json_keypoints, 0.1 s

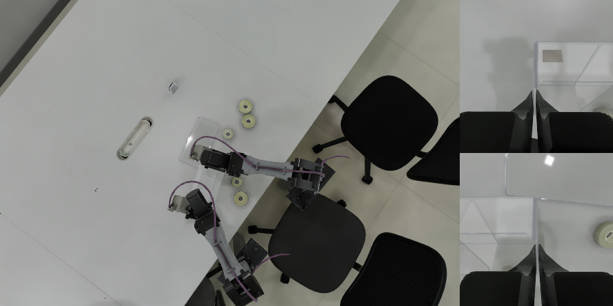R 369 -31 81, 46 18 -87, 40 -92 2, 2. L 288 158 83, 37 15 -92, 40 -92 1, 2. Camera 261 7 1466, 6 -7 -100, -76 -65 0
{"right": {"points": [314.4, -52.7, 185.4, 364.7, -21.3, 80.6, 373.4, -41.3, 81.0]}, "left": {"points": [243.8, 140.2, 192.9, 292.6, 148.2, 83.0, 283.8, 168.3, 82.7]}}

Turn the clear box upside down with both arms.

{"right": {"points": [290.4, -63.6, 179.7, 360.0, -27.8, 88.3, 367.1, -46.5, 88.5]}, "left": {"points": [229.4, 130.9, 187.6, 300.0, 147.7, 91.5, 292.9, 166.4, 91.5]}}
